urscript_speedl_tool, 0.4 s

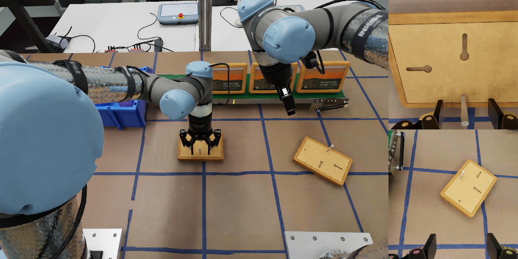R 267 522 433, 45 87 -19, -3 -20 -98, 61. L -4 704 379, -1 96 -29, 100 0 -3, 56. Camera 746, -3 83 56, 100 4 0

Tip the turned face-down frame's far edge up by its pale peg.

speedl(in_tool([0.000, 0.000, 0.000, 0.00, 0.00, 0.00]), a=5) # right
rq_move(77) # right
speedl(in_tool([0.000, 0.000, 0.000, 0.00, 0.01, 0.00]), a=5) # left
rq_move(92) # left
